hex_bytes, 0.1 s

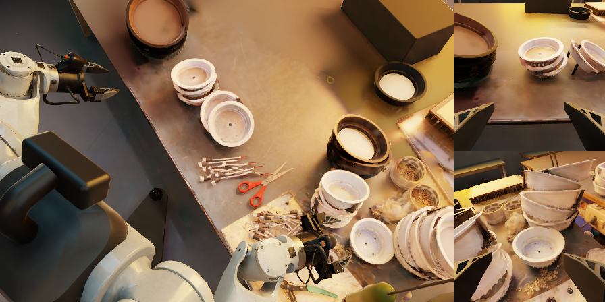R 274 884 220, 84 46 31, 26 17 -95, 80. L -346 851 675, 72 57 40, 49 -1 -87, 80. Camera 1019, 0 89 46, 100 0 0

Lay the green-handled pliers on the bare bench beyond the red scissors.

75F8927E07537A1846000800800800800800800000
